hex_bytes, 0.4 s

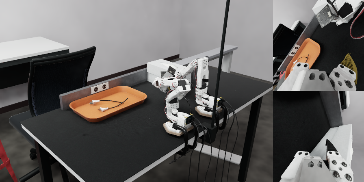R 164 569 1442, -48 59 65, -1 -74 67, 26. L 108 528 1260, -26 51 82, 82 56 -9, 67. Camera 636, 0 40 92, 100 0 0

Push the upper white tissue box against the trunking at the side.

8D388E97581A874BA9AE4800800800800800800670
